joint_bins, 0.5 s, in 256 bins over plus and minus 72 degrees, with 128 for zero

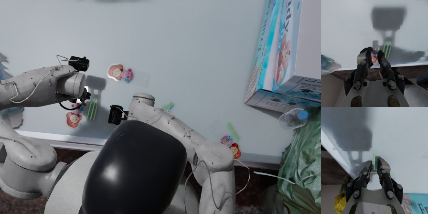R joints -34 -97 -13 -56 -47 -24 64, 284 85 12, 1 0 -100, 97 25 1, 14. L joints 53 -27 -15 -100 -5 42 -39, 257 333 53, 0 0 -100, 22 -98 0, 13. Camera 111 -56 1737, 14 6 -99, 41 -91 0

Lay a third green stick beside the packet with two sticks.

128 128 128 128 128 128 128 0 128 128 128 128 128 128 128 30
